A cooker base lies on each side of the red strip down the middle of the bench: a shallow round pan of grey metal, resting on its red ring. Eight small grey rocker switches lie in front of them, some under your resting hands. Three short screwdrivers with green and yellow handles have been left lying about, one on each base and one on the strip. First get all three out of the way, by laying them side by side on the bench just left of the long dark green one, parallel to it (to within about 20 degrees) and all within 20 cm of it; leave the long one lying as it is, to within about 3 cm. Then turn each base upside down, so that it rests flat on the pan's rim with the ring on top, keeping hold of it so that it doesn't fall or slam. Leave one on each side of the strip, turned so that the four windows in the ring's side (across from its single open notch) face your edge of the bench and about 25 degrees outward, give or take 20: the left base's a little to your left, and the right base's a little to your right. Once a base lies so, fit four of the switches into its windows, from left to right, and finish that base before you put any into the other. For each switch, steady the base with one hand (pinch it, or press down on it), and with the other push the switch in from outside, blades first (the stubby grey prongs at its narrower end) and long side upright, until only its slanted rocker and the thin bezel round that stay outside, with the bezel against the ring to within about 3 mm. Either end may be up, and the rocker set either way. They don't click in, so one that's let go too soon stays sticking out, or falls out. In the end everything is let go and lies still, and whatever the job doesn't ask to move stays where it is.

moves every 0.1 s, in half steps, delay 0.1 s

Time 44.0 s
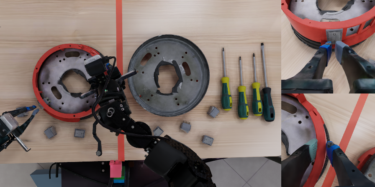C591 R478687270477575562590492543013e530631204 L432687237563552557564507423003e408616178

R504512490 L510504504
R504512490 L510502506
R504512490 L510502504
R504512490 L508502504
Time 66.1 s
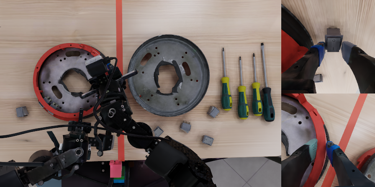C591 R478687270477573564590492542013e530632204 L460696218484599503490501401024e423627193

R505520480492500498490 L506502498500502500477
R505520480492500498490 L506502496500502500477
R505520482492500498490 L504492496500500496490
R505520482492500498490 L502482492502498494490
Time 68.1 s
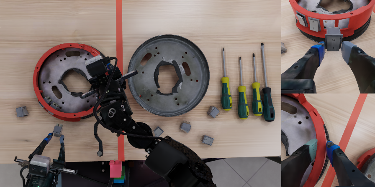C591 R478687270477573564590492542013e530632204 L446685220514542590598504482024e413618155

R505520482492500496490 L499500518
R505520480492500498490 L502500508
R505520480492500498490
R505520482492500498490
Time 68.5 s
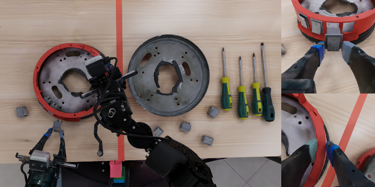C591 R478687270477573564590492542013e530632204 L446685223514540591599504483024e414620156

R505520482492500496490
R505520480492500498490
R505520482492500498490
R505520482492500498490
R505520482492500498490
R505520482492500498490 L500504504498500500490
R505520480492500498490 L502508508496498500490
R505520480492500498490 L504506510
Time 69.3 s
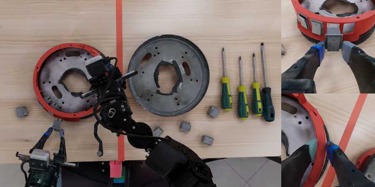C591 R478687270477573564590492542013e530632204 L446686224513541590599503484024e414621156

R505520482492500498490 L504502508
R505520482492500498490 L502500506
R505520482492500498490 L502502506
R505520480492500498490 L502502508
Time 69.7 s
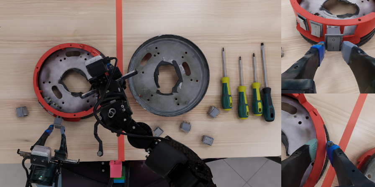C591 R478687270477573564590492542013e530632204 L447686225513541590599503485024e415621157

R505520482492500496490 L502502506
R505520482492500496490 L498506506
R505520482492500498490 L496508504
R505520480492500498490 L498506506
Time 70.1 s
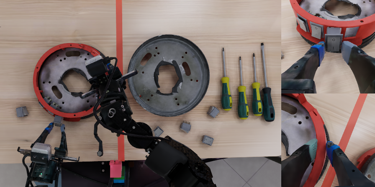C591 R478687270477573564590492542013e530632204 L446687227513541590599503485024e415622157

R505520480492500498490 L500504504
R505520482492500498490 L504496502
R505520482492500498490 L510492500
R505520480492500498490 L508492500
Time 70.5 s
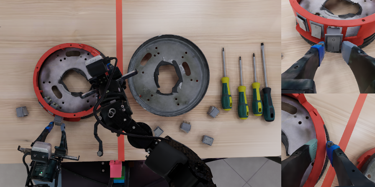C591 R478687270477573564590492542013e530632204 L446687227512542590599503485024e416623158

R505520480492500498490 L510492502
R505520480492500498490 L510492502
R505520482492500498490 L508494506506508496490
R505520482492500498490 L508496510510512492490
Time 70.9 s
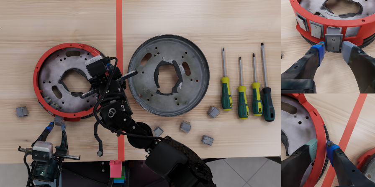C591 R478687270477573564590492542013e530632204 L448687227513542590599502485024e416623158

R505520480492500498490 L501502512512514495490
R505520480492500498490 L500504510514516495490
R505520480492500498490 L498504508510512496490
R505520480492500498490 L498504508508504500490
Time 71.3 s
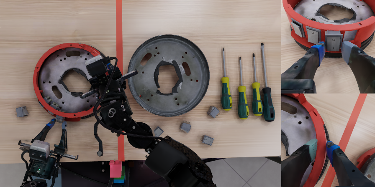C591 R478687270477573564590492542013e530632204 L447687229523534591597499476024e417624159

R505520480492500498490 L502506510508500500490
R505520480492500498490 L501506512508498498490
R505520482492500498490 L500504506
R505520480492500498490
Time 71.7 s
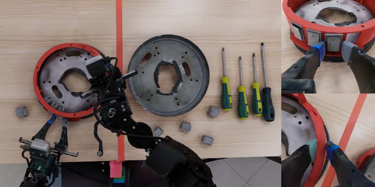C591 R478687270477573564590492542013e530632204 L448688231523528593597499476024e418626160

R505520480492500498490
R505520480492500498490
R505520480492500498490
R505520480492500498490
R505520480492500498490
R505520480492500498490
R503520480492500498490 L500500500500500500514
R505520480492500498490 L500500500500500500505
R505520480492500498490 L497498488
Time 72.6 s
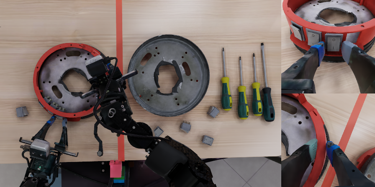C591 R478687270477573564590492542013e530632204 L448688231523529593597499476032e418626160

R505520480492500498490 L491496474
R505520480492500498490 L485496473500508500500
R503520480492500498490 L481496481500514502500
R505520480492500498490 L474494499502526502500
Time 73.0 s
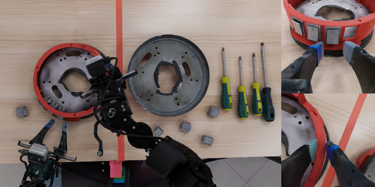C591 R478687270477573564590492542013e530632204 L446687228527528592596498472029e417625161

R505520480492500498490 L472496509504536502500
R505520480492500498490 L475498513502524504500
R505520480492500496490 L488502509500508504500
R505520480492500498490 L506502506
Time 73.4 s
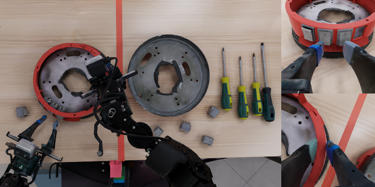C591 R478687270477573564590492542013e530632204 L442687230541527587591500458029e414623164

R503520480492500498490 L508502508
R505520480492500498490 L508502508
R505520480492500496490 L508502506
R505520480492500498490 L508502506
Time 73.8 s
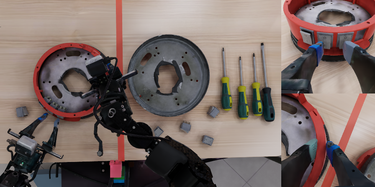C591 R479687270477573564591492542013e531632204 L443687232541527587590501457029e415624165

R503520480492498498490 L508502504
R501520480490498498490 L502500494
R501520478490498498490 L497500482
R501520478490498498490 L491498476
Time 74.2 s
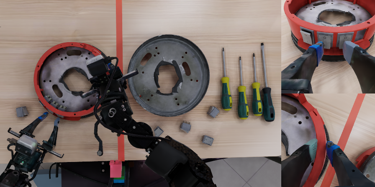C591 R479687270478573564591492541013e531632204 L443687232541527587590500457029e414623165

R501520478490498498490 L487496471496502502500
R501520478490498498490 L475494477485510515520
R501520478490498498490 L467494480475516527520
R501520478490498498490 L456494496462524540512
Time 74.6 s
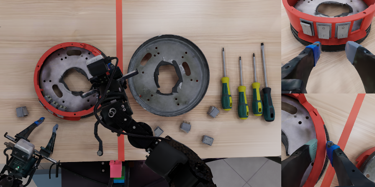C591 R479687270478573564591492541013e531632204 L438687228543540581587505451047e410617165

R501520478490498498490 L458498506450530550500
R501520478490498498490 L457494518448534552500
R501520478490498498490 L461492522450534552500
R501520478490498498490 L459494522450534552500
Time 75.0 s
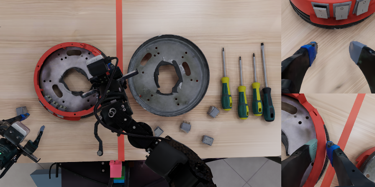C591 R479687270478573564591492541013e531632204 L428689229534581547572511431048e403607171

R501520478490498498490 L455492524450534552500
R501520478490498498490 L457494526452532550500
R501520478490498498490 L459498526454530548500
R501520478490498498490 L469500517466522536500
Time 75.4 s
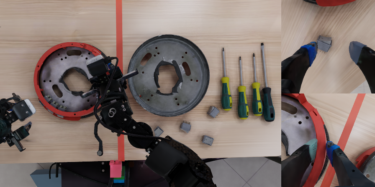C591 R479687270478573564591492541013e531632204 L420689232506600508550504413048e405610181

R501520478490498498490 L479500513479514523500
R501520478490498498490 L488502501487506511500
R501520478490498498490 L496502498
R499520478490498498490
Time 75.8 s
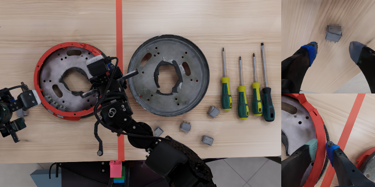C591 R479687270478573564591492541013e531632204 L417688235495600499544501410048e408613188

R501520478490498498490 L500502494
R501520478490498498490 L500502496
R501520478490498498490 L500502496
R501520478490498498490
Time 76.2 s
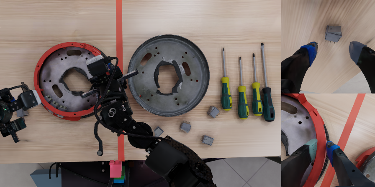C591 R479687270478573564591492541013e531632204 L417688234495600498544501410048e409613188

R501520478490498498490
R501520478490498498490
R501520478490498498490 L500510498
R501520478490498498490 L500520496
R501520478490498498490 L498536496500502500500
R501520478490498498490 L500550494
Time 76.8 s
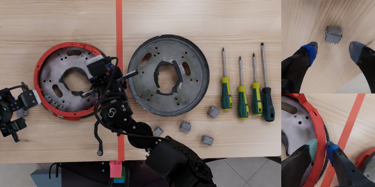C591 R479687270478573564591492541013e531632204 L417692234496600499544501410048e409613189

R501520478490498498490 L498546492e509504518
R501520478490498498490 L498536492498502500500e507498518
R501520478490498498490 L494520500
R501520478490498498490 L498512506
